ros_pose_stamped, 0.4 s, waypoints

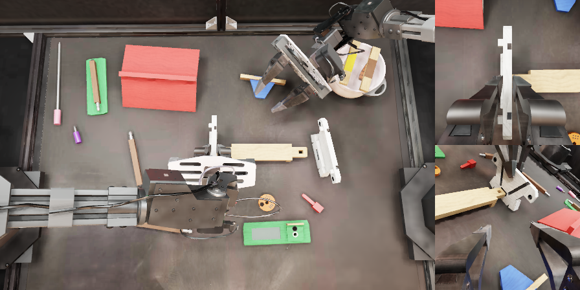R 230 -99 75, -64 72 -28, 58 69 44, 46. L 127 13 71, 50 0 -87, -2 -100 -1, 10. Camera 4 -1 705, 20 1 -98, -1 -100 -1
right_pose: {position: {x: 0.2298, y: -0.0993, z: 0.0751}, orientation: {x: -0.145, y: -0.788, z: -0.367, w: 0.472}}
right_gripper: {position: 0.0460}
left_pose: {position: {x: 0.1275, y: 0.0130, z: 0.0706}, orientation: {x: -0.967, y: 0.009, z: -0.256, w: 0.000}}
left_gripper: {position: 0.0096}

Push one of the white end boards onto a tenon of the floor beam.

right_pose: {position: {x: 0.2297, y: -0.0991, z: 0.0751}, orientation: {x: -0.144, y: -0.789, z: -0.367, w: 0.471}}
right_gripper: {position: 0.0454}
left_pose: {position: {x: 0.1268, y: 0.0012, z: 0.0715}, orientation: {x: -0.966, y: 0.009, z: -0.260, w: -0.002}}
left_gripper: {position: 0.0000}
